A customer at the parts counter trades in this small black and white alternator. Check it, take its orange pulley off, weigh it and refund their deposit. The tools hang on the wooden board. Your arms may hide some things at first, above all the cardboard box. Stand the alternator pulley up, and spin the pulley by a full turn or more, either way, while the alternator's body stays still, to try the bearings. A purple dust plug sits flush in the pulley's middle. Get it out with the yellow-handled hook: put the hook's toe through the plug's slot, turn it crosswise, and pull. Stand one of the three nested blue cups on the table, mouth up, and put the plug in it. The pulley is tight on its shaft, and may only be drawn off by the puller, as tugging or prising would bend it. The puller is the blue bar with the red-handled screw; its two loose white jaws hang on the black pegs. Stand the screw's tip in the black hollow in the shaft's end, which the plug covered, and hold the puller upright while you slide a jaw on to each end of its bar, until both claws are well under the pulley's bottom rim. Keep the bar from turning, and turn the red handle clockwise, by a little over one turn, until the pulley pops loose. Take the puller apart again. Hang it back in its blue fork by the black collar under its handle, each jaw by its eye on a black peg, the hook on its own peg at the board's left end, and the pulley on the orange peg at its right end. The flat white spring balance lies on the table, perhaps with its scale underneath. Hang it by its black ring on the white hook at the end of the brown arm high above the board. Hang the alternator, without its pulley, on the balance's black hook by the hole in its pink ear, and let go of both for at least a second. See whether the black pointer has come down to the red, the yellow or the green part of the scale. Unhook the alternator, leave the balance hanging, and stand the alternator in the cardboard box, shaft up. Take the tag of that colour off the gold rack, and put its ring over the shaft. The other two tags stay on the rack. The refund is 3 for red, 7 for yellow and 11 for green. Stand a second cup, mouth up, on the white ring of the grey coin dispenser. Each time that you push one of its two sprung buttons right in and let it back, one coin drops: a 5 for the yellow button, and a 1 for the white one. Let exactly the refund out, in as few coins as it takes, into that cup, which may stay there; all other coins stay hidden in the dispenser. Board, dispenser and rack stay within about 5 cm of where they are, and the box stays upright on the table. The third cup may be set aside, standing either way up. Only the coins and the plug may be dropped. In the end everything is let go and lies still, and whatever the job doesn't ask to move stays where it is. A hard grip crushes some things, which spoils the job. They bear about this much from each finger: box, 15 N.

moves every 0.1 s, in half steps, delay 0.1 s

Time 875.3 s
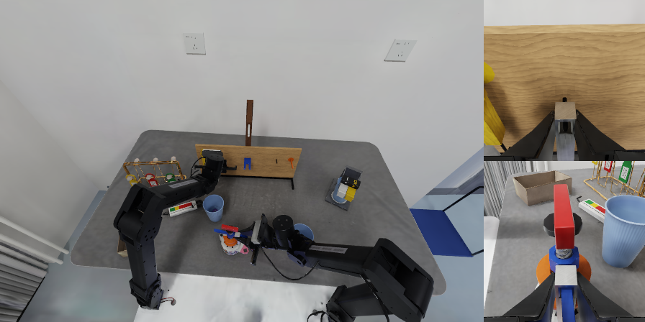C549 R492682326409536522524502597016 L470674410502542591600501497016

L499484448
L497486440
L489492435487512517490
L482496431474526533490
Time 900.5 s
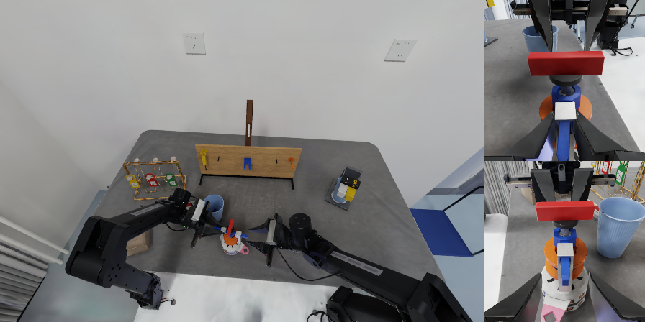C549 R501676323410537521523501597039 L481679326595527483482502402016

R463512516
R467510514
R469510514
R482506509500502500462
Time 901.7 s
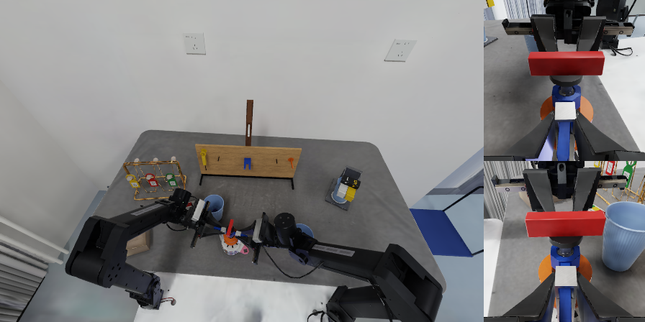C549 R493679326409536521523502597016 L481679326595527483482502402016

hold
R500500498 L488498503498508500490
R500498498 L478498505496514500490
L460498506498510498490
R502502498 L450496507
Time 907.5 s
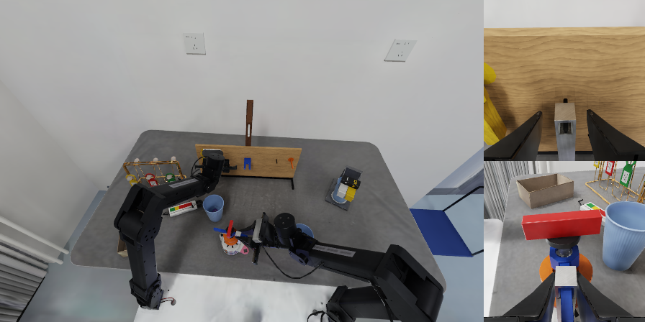C549 R493679326409537521523502597016 L470674411501543590600502499038

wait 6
L500484462
L500468424498500498500
L510456381486498493500
L515460359473494489500
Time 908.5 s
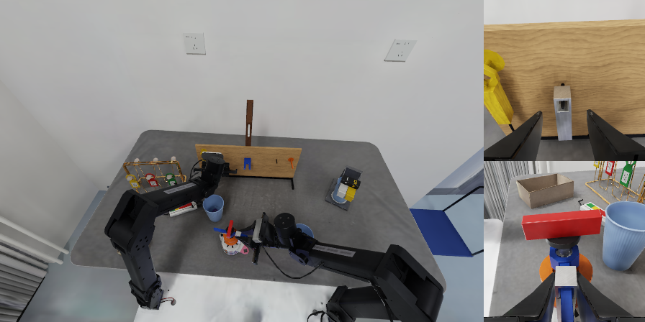C549 R493679326409537521523502597016 L471670401501544590600503498038

L518472341470490496500
L513482335474488501500
L511482335484490505500
L510476339494490508500
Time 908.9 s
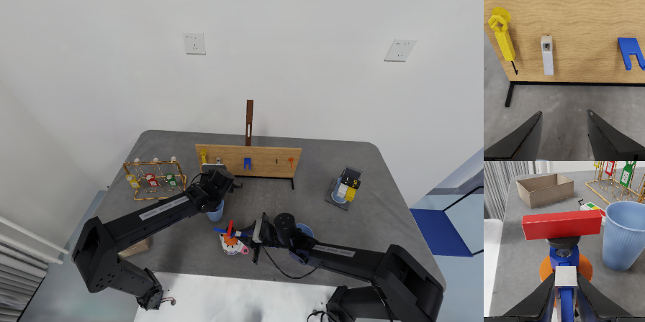C549 R493679326409537521523502597016 L476662372500557582600500500038

L510472341508496508500
L508468343520500507500
L506462347532506500500
L506462349538512496500
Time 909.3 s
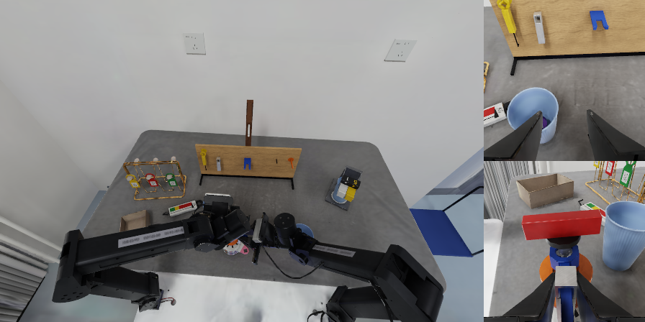C549 R493679326409537521523502597016 L482656340501551586600505496038

L503490372538518490500
L502516394533520486500
L499542444521510489500
L493554482510500491500
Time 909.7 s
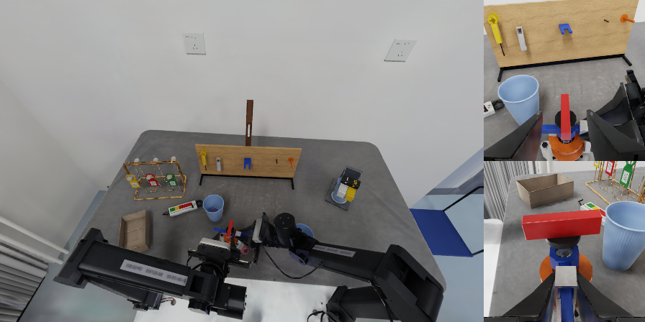C549 R493679326409537521523502597016 L486657316515533593598503483038

L492542502504496494500
L496526502
L496508504
L496500504
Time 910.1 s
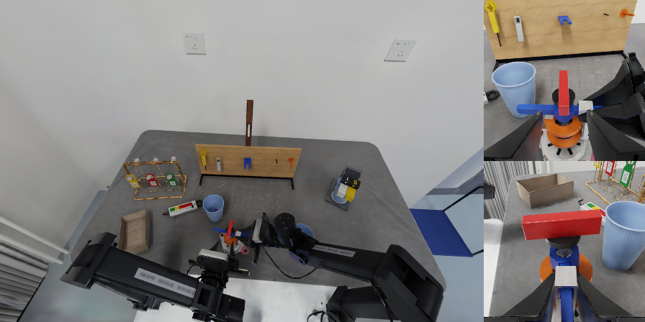C549 R493679326409537521523502597016 L485664315515531594599500484038

L494496504
L494496504
L494496504
L492496504
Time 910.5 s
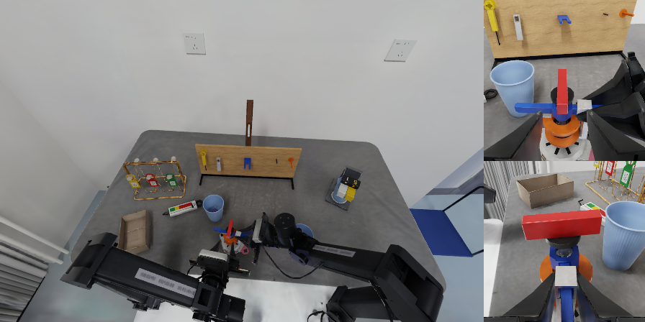C549 R493679326409537521523502597016 L486665315516530594599499484038

L494496502
L496496502
hold
hold
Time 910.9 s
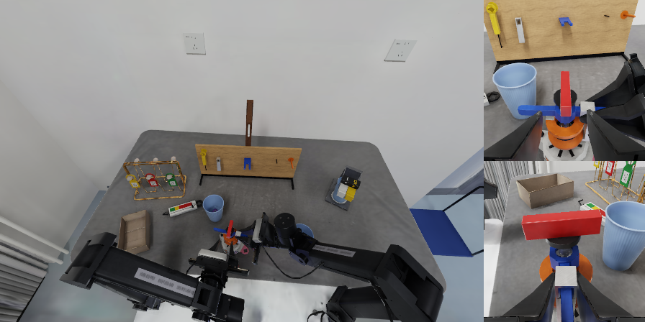C549 R493679326409537521523502597016 L485665315515529594599500484038

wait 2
L505506520
L510514542
L516516547
L522514543
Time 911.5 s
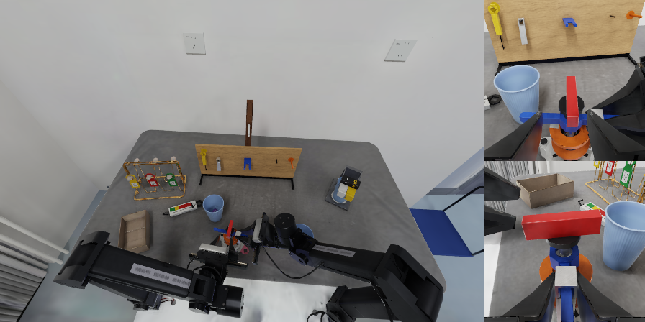C549 R493679326409537521523502597016 L484666320514529595599500485038

L522514539500504500500
L520514539
L517510523498506498463
L514502507498506496463
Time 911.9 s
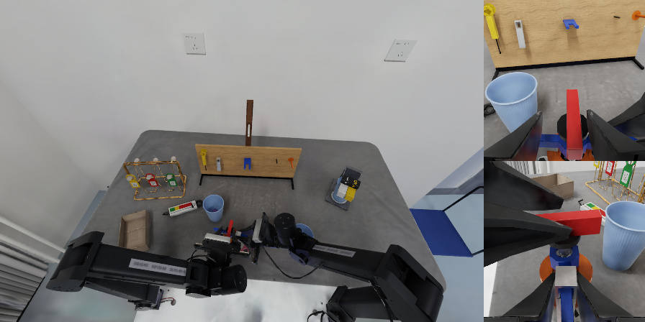C549 R493679326409537521523502597016 L486669328513528595599502486031

L512502497498504496477
L506502498498502498490
L506502498498502498490
L504502498498502498490
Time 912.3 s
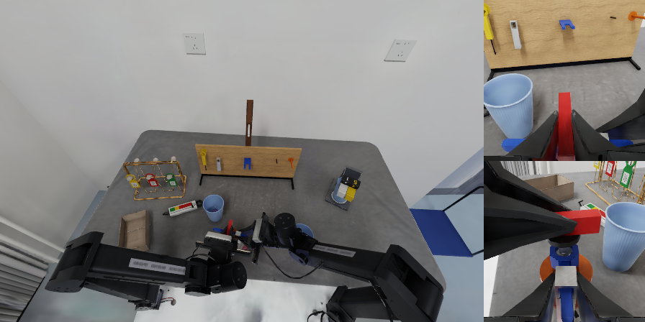C549 R492679326409536521523502597016 L487669329515528595599501484011

L504502498
L504502498
L504502500
hold
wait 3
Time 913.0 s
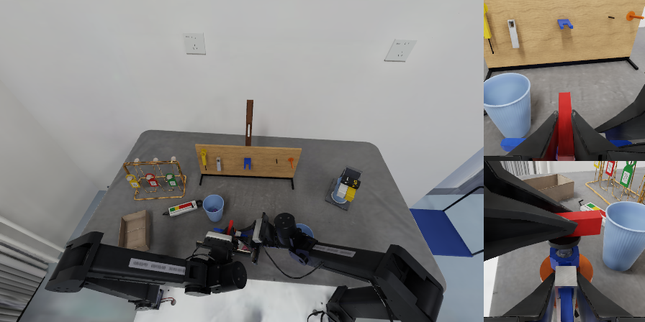C549 R493679326409536521523502597016 L488669329516528595599500483011

R512500497506496496490
R524500495510494493490
R540500490508494496490
R549500485504496498490
R553500483
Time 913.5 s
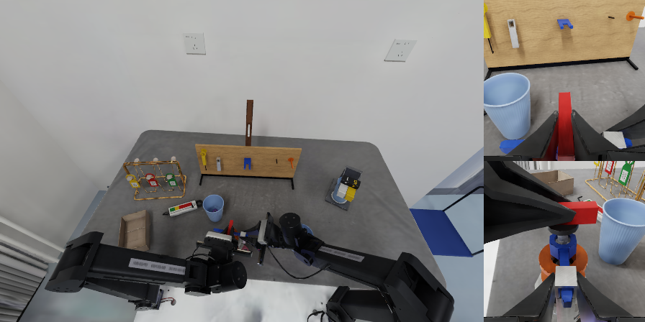C549 R498679325410538521522498598016 L488669329516528595599500483011

R551500481
R562484495498502496490
R571470510496510494490
R564478569487538489490 L500486500
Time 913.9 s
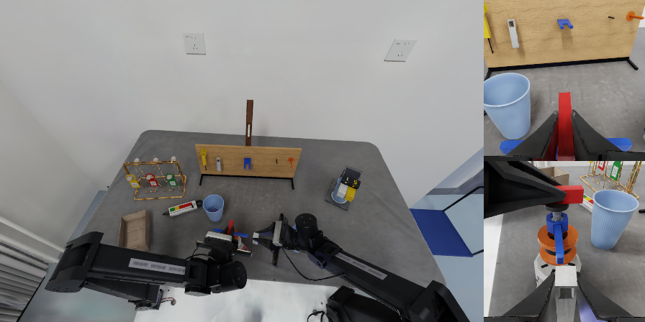C549 R510676325411539524525498597016 L488669329516528595599500483011

R550492620481562485490 L500472500
R550498656479582485490 L498448500
R553494661483586489490 L496432502
R555492661488588493490 L506446542498496500491
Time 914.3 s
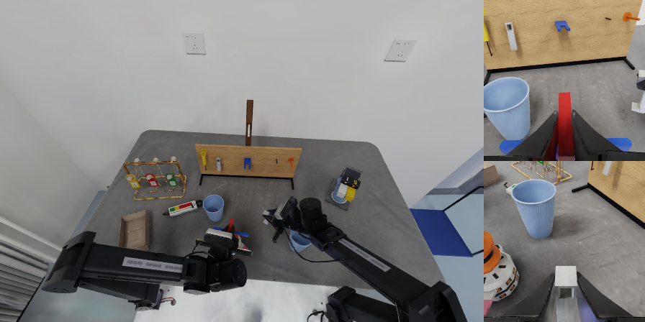C549 R518674343426548547554502584016 L488665328517530594598501482011

R555492661490590497490 L516466581490496503491
R554490657496588500490 L528488611488500503491
R552488651502586502490 L536498620490504501491
R545490626504574502490 L540504622496508500491
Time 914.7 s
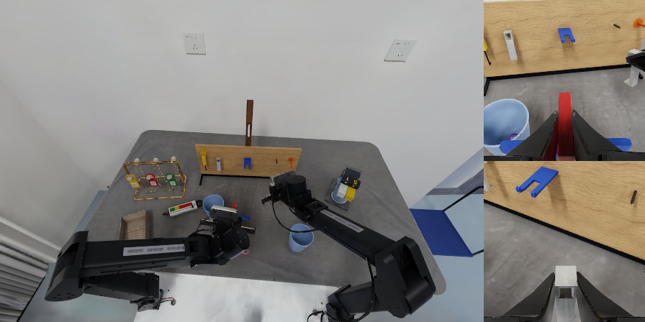C549 R527672376468555577593503537016 L491661344514538591599501484011

R540492604506562502490 L543500624502508498491
R530496569504542502490 L543498626508510498491
R520500543502528500490 L541498626512512495491
R513502519502516500490 L536498618516510497491
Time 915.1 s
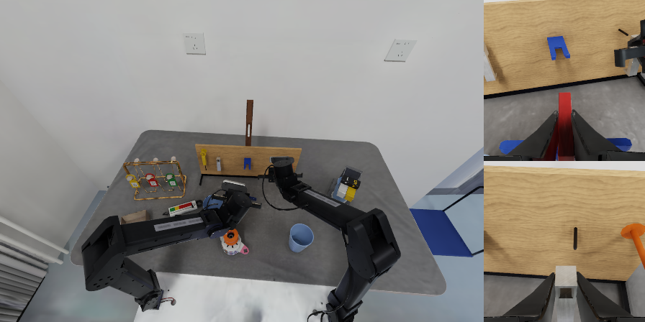C549 R532671394495552586600503504016 L497665368519541589598501479011

R508504508500508500490 L532498612518508497491
R504504502 L523498589516504497491
L512500569512502497491
L508492538508500498491
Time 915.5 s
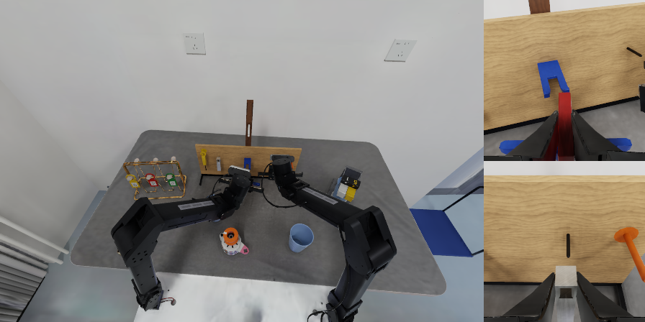C549 R533670395499551586600503499016 L502668386523536590596503474011

L505488518506498498491
L504484508506498498491
L502486506
L502488506
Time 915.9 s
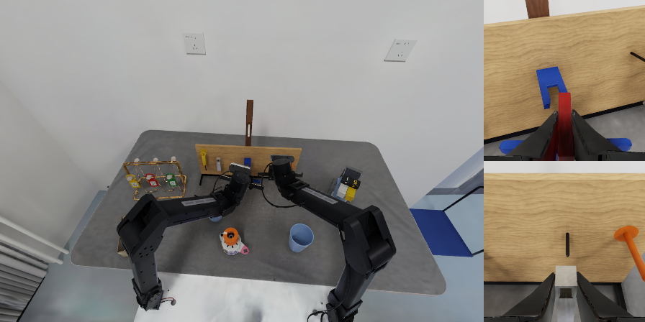C549 R534671395499551586600503499016 L502669389524535591596503473011

L500488506
L500490504
L498494502
hold
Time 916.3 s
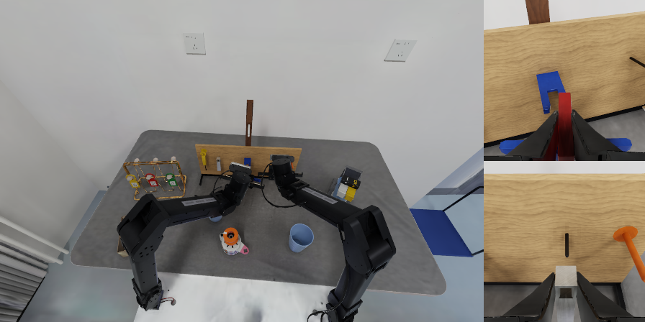C549 R534671395500551586600503499016 L502668389524533591596503474011

hold
hold
hold
R501502510 L501502510498504500491
R503506518 L503502518498506498491
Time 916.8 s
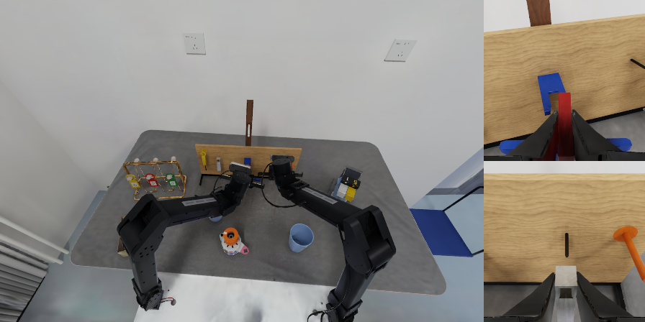C549 R534671395500551586600503499016 L502667390524532592597503474011

R503508526 L505504524498508498491
R500506530 L503504526498508500491
R496504534 L505502526498506500491
R496504536 L505502528
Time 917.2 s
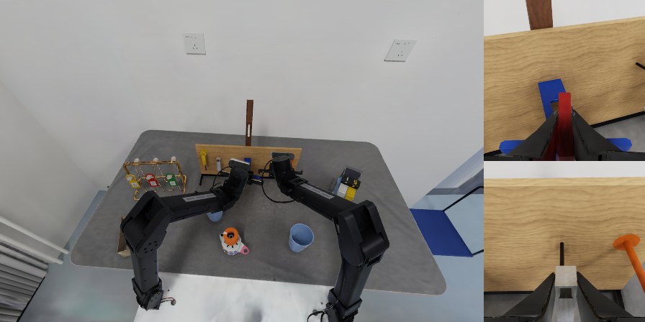C549 R535673400501552586600503497016 L502667394526533591596502471011

R497508528 L504506530
R497510520 L502506532
R497506510 L502504532
R496500504 L502506534
